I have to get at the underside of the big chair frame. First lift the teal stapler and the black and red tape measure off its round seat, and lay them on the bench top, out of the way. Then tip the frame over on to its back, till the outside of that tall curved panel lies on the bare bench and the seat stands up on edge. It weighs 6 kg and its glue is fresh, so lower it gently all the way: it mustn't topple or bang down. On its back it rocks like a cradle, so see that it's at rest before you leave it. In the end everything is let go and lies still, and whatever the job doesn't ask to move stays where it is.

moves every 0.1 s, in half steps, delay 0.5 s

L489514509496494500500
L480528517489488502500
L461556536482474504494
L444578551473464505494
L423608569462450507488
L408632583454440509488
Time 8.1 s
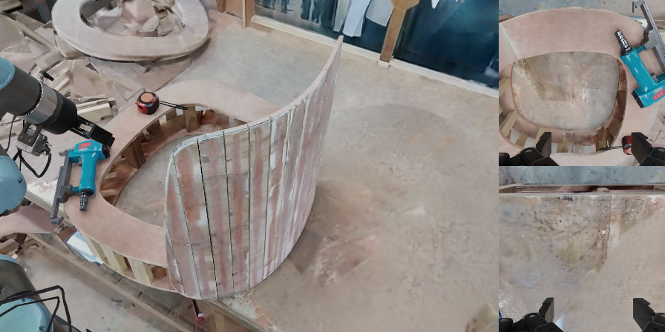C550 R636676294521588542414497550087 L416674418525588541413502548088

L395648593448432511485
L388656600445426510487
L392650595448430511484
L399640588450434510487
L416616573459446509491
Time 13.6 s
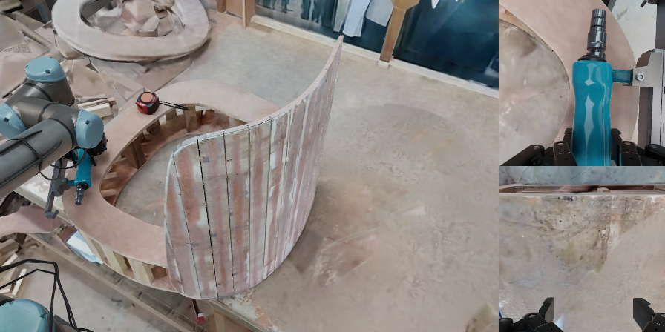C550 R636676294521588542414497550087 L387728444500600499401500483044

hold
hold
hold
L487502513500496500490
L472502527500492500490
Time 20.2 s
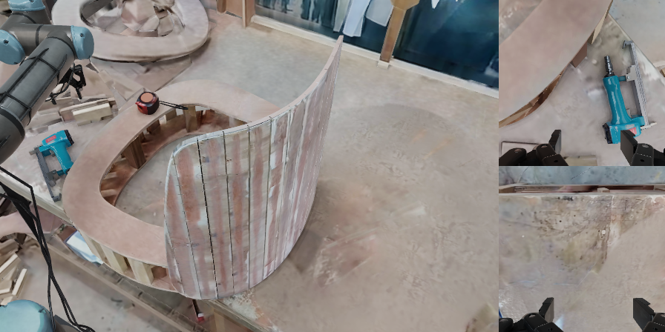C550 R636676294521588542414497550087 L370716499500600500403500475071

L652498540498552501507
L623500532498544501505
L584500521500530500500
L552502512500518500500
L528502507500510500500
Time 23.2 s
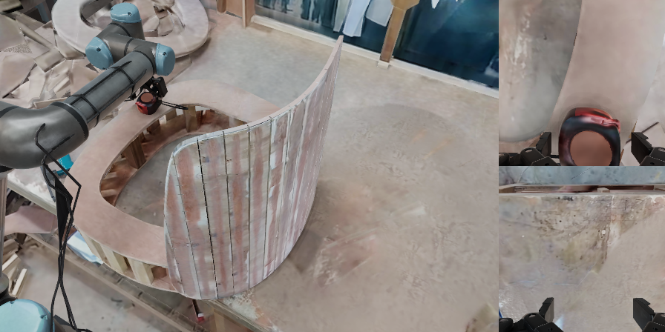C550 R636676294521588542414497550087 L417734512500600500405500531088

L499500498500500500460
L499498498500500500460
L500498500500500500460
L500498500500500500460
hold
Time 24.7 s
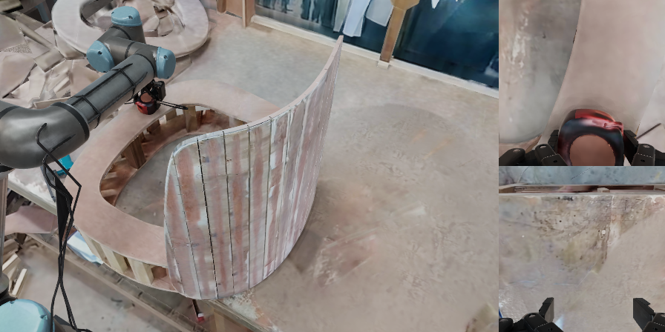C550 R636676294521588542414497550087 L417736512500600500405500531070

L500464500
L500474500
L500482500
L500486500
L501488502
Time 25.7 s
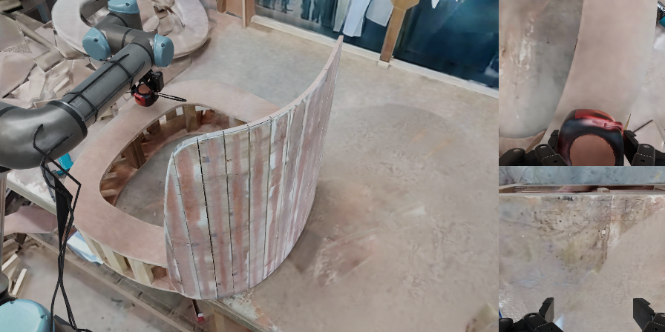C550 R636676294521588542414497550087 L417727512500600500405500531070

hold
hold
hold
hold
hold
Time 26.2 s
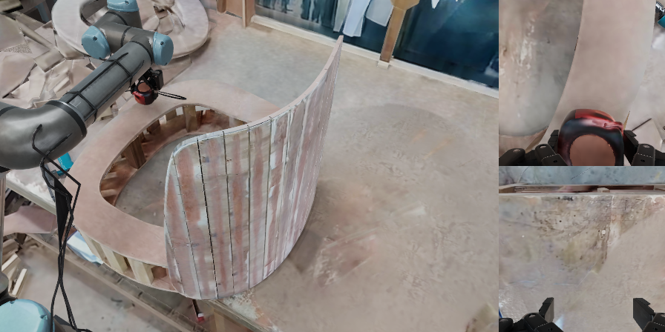C550 R636676294521588542414497550087 L417725512500600500405500531070

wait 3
L494500501500510500490
L485500502500520500490
L471500502500540500490
L457498503500556500490
L439498504500578500490
L428496505500594500490
L416494505500608500490
L410494506500616500490
L407494506500622500490
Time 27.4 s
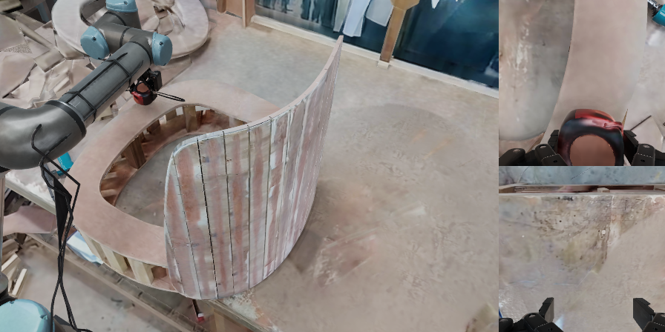C550 R636676294521588542414497550087 L415726512500600500409500541070

L404496505500624500490
L403496503500626500490
L402496504500626500490
L402496504500626500490
L402494504500626500490
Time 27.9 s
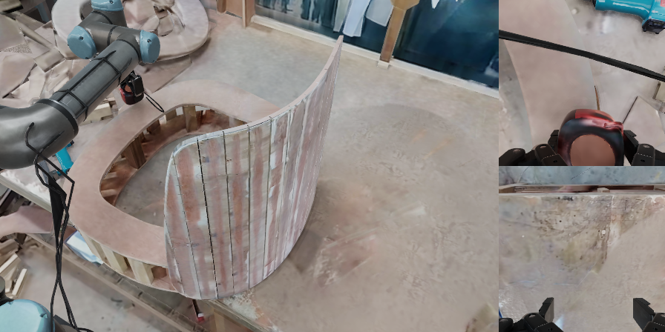C550 R636676294521588542414497550087 L404725513500600500442500581070

L407504506500620500490
L412512505500614500490
L424538507500596500490
L435562505500582500490
L453600503500560500490
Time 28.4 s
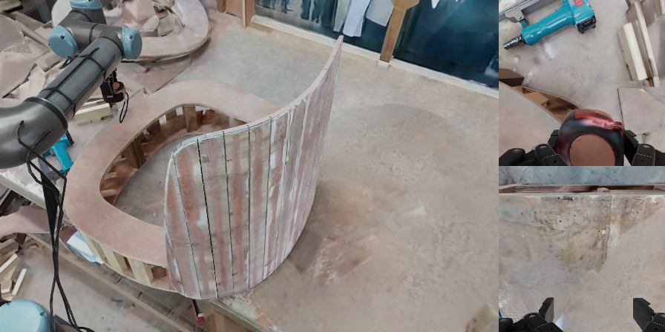C550 R636676294521588542414497550087 L389725514500600500504500600070

L466628502500542500490
L479652501500526500490
L488670500500514500490
L493670500500508500490
L494666499
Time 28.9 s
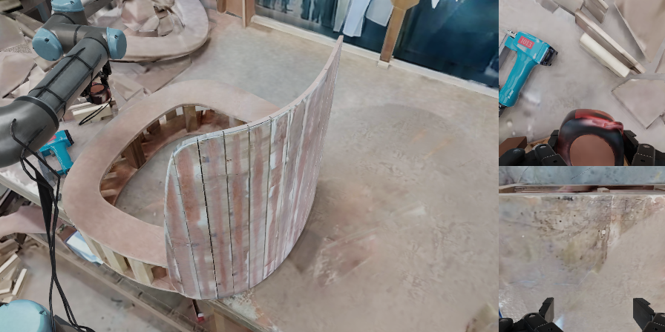C550 R636676294521588542414497550087 L378730515500600500554500584070

L496648498
L496632498
L498606497
L499584498
L499560498
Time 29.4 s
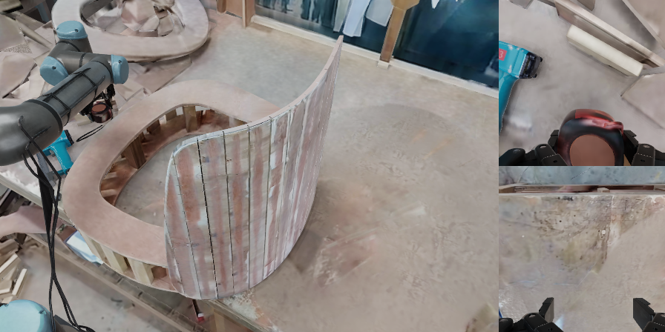C550 R636676294521588542414497550087 L376753515500600500563500578070

L497544499
L497528499500500500519
L497518499500500500519
L497512499500500500519
L500508500498500501519
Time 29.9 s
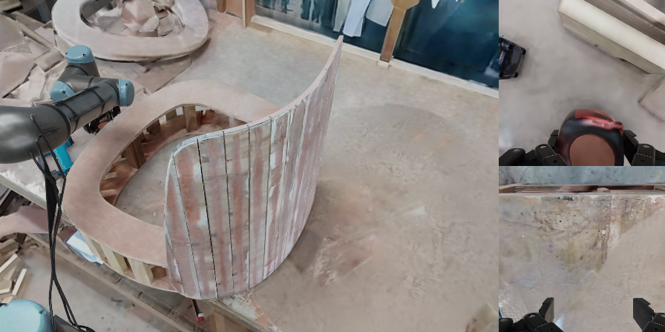C550 R636676294521588542414497550087 L375770515500600500563500578070

L500506500498500501518
L500504500
hold
hold
hold
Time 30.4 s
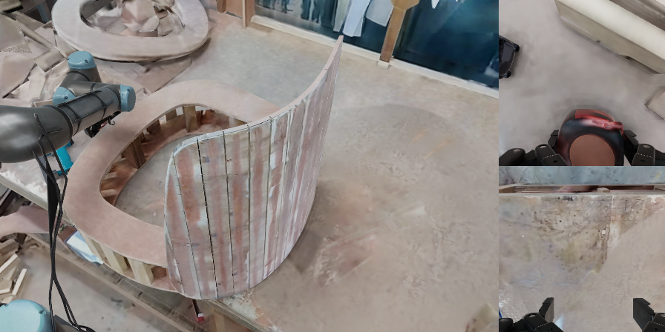C550 R636676294521588542414497550087 L375773515500600500563500578086

hold
hold
hold
hold
hold
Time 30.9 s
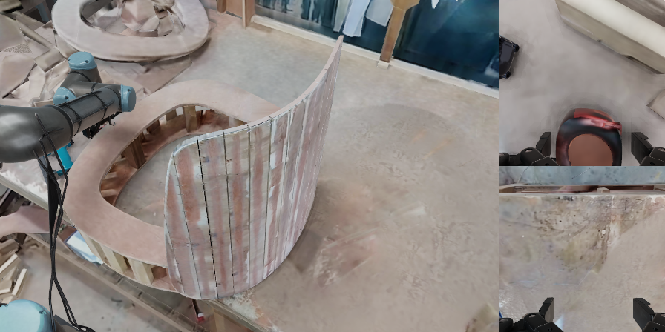C550 R636676294521588542414497550087 L375773515500600499563501578088

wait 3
L500484500
L499470498
L499442498502500499500
L500418500502502496500
L502398499506508487500
L503386498507514477500
L507390493513526459493
L511396491518536445493
L515414486525548426488
L517428482529558414488
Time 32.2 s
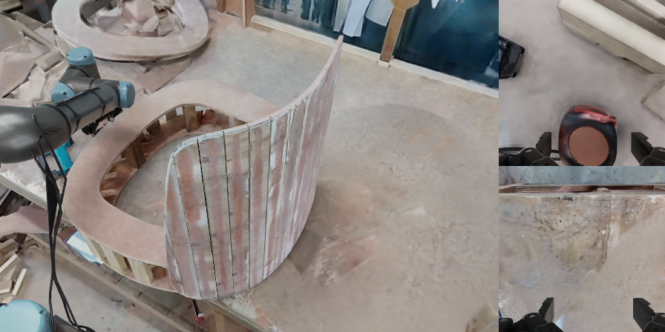C550 R636676294521588542414497550087 L375766515501600500563500577088

L518438480533564405486
L518444480537566400489
L517450478536566398486
L517454478534564399488
L515456479534562402487
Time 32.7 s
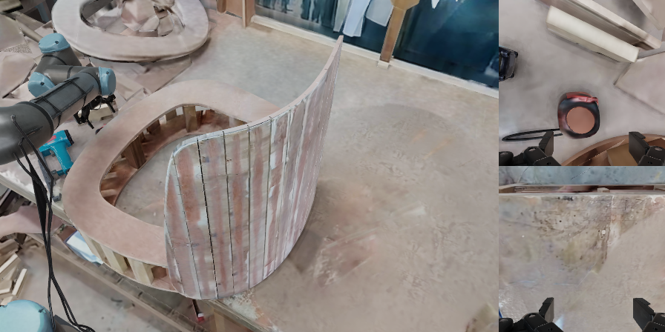C550 R636676294521588542414497550087 L377752513528596505572476565081

L514458477533558405490
L514462477530554408489
L512466478530552411491
L511472479526546420490
L511474479525542426491
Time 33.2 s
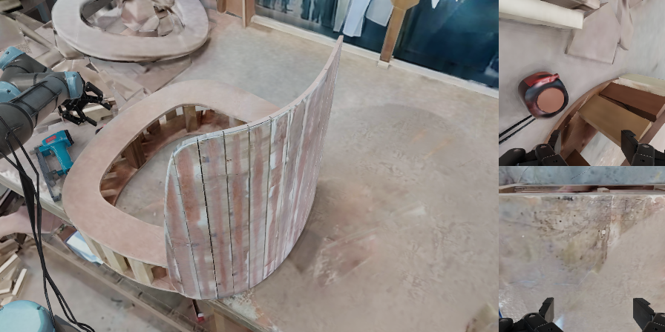C550 R636676294521588542414497550087 L381744509573568500565430531066

L510478482521536438493
L508480483518530445495
L506484487513522459500
L505488490509514473500
L503494493505506485500
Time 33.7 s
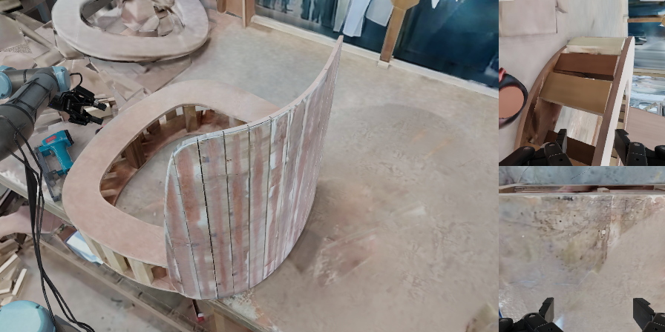C550 R636676294521588542414497550087 L383740506593533484534406505055

L502498496502504492500
hold
hold
hold
hold
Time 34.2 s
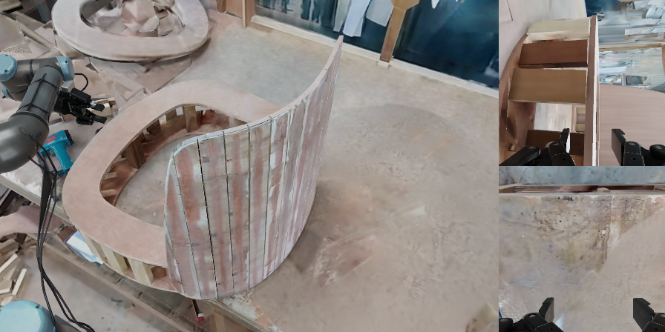C550 R636676294521588542414497550087 L384737504595513473512401495051

hold
hold
hold
hold
L510500496
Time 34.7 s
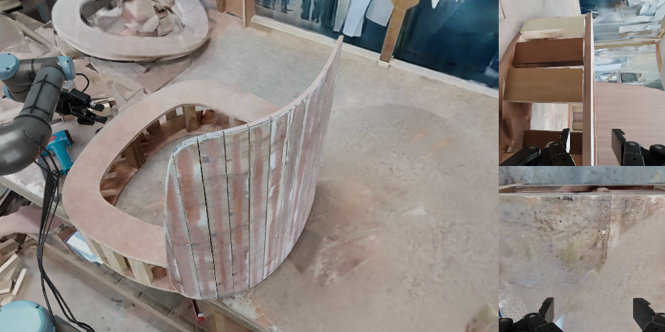C550 R636676294521588542414497550087 L384737504595511472510401495051

L519498493
L538496489
L552494485
L562498483
L570500480
L567500482
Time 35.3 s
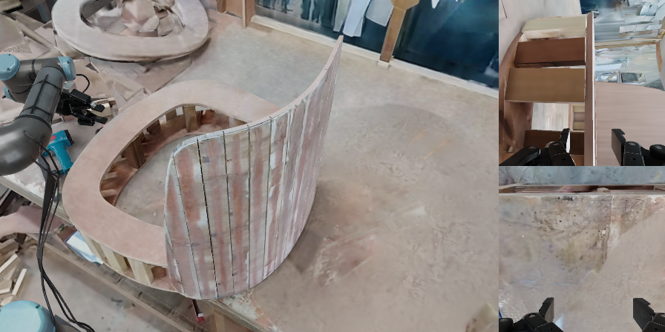C550 R636676294521588542414497550087 L385738504595511472511401495051

L561500484
L548500487
L538500489
L524498493500500500473
L514498496500500500473
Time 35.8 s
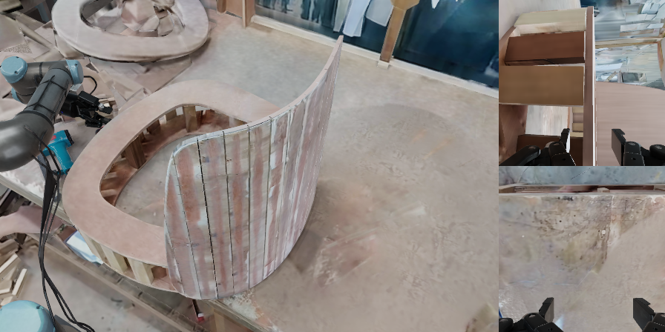C550 R636676294521588542414497550087 L393738501595512472511401495051

L508496498500500500473
L504496500
L503496501501498502484
L503496501
L501496502
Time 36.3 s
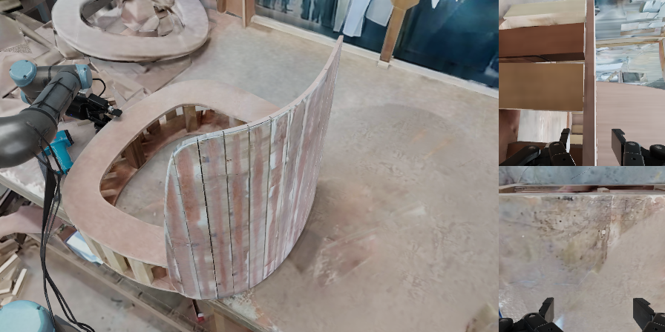C550 R636676294521588542414497550087 L399739500595512472511401495051

hold
hold
hold
hold
hold
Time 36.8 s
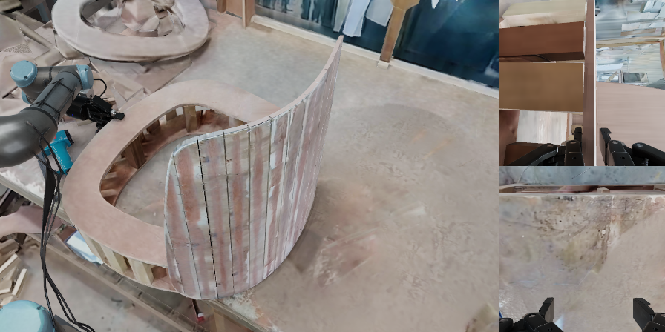C550 R636676294521588542414497550087 L400739499595512473511401495024

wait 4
L500498500
L502496499
L505482497502500503500
L507468496503500505500
L512446493505500509500
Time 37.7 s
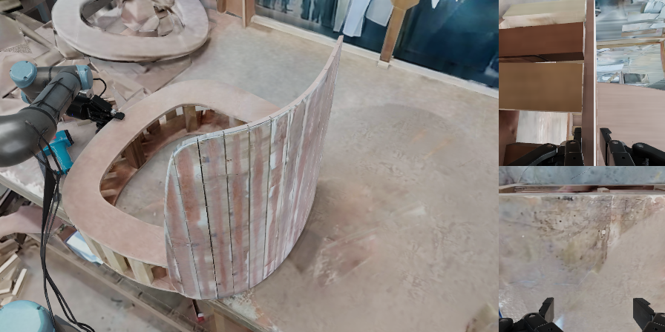C550 R636676294521588542414497550087 L400738499595512473511401495024

L517430490506500510500
L522412486508502514500
L527396483509502515500
L536378478510500517500
L543364474512500519500
L551350469512498519500
L559342466513496520500
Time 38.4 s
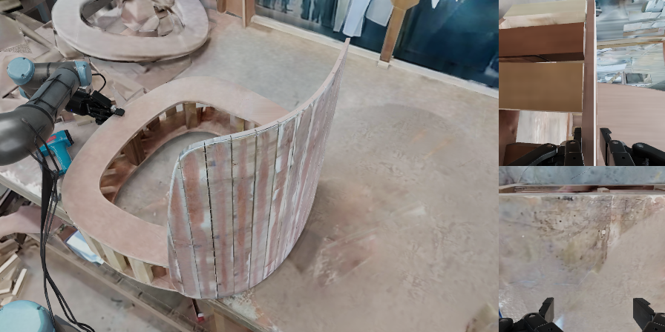C550 R636676294521588542414497550087 L401732499595516473515401493024

L566338462514494519500
L571336459514494519500
L578338455516492518500
L581340452515492517500
L589342450515490517500
